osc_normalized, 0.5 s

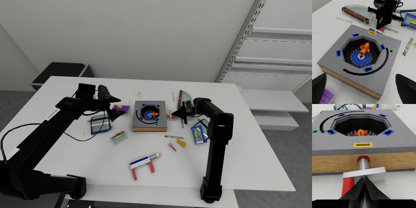R 443 -163 38, 2 94 -34, 100 -2 0, 0. L 354 144 215, 43 -73 -54, -86 -51 0, 87. Camera -59 -33 739, 64 -1 -77, 2 -100 3

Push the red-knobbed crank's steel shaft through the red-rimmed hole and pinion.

[-0.006, 0.055, 0.000, -0.001, 0.006, -0.001, 1.00, 0.000, 0.000, 0.000, 0.000, 0.000, 0.000, -0.99]
